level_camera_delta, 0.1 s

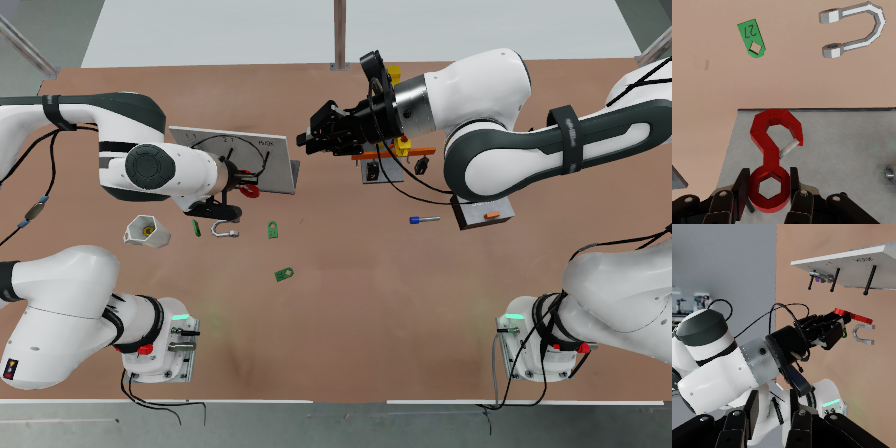R -58 479 341, -90 43 -4, 43 90 4, 30. L -251 717 402, 10 89 44, -99 4 14, 37. Camera 935, -1 93 36, 100 1 0

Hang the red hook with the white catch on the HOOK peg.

R500500500500500500501 L528502510502496503463
